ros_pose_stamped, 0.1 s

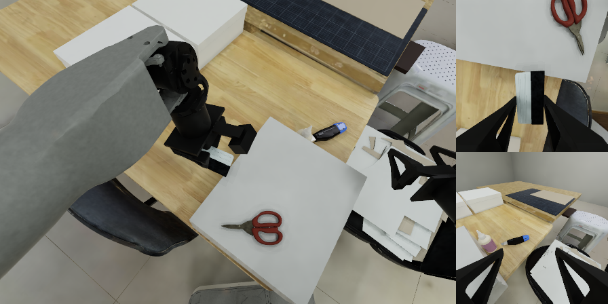R 444 -253 175, 93 0 -36, 1 -100 0, 89. L 475 159 144, -17 -25 -95, -87 49 3, 47. Camera 277 169 578, 42 -10 -90, -8 -99 8
right_pose: {position: {x: 0.4438, y: -0.2533, z: 0.1748}, orientation: {x: -0.824, y: -0.003, z: -0.567, w: 0.001}}
right_gripper: {position: 0.0892}
left_pose: {position: {x: 0.4753, y: 0.1592, z: 0.1445}, orientation: {x: 0.499, y: -0.853, z: 0.065, w: 0.136}}
left_gripper: {position: 0.0475}

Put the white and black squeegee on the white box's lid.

right_pose: {position: {x: 0.4438, y: -0.2536, z: 0.1748}, orientation: {x: -0.824, y: -0.003, z: -0.567, w: 0.001}}
left_pose: {position: {x: 0.4555, y: 0.0870, z: 0.1555}, orientation: {x: 0.500, y: -0.852, z: 0.081, w: 0.135}}
left_gripper: {position: 0.0031}
